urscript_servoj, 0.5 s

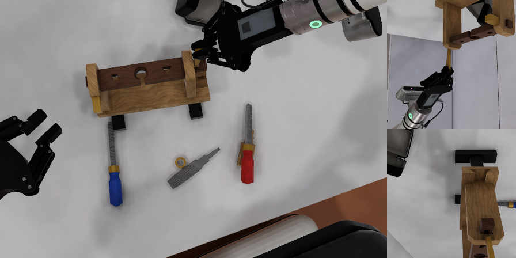R joints 42 64 -132 -92 120 39 122, 373 -56 245, 21 74 -64, -96 26 -1, 6. L joints 2 -78 96 89 36 65 -266, 330 151 349, 40 -91 -11, 91 41 -1, 18. Camera 163 46 923, 17 -7 -98, -41 -91 0
servoj([0.7326, 1.1190, -2.2978, -1.6019, 2.0880, 0.6893, 2.1320]) # right
rq_move(232) # right
servoj([0.0295, -1.3662, 1.6671, 1.5446, 0.6321, 1.1332, -4.6391]) # left
rq_move(183) # left

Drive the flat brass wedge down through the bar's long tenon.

servoj([0.7208, 1.1379, -2.3037, -1.5879, 2.0818, 0.6827, 2.1137]) # right
rq_move(255) # right
rq_move(182) # left
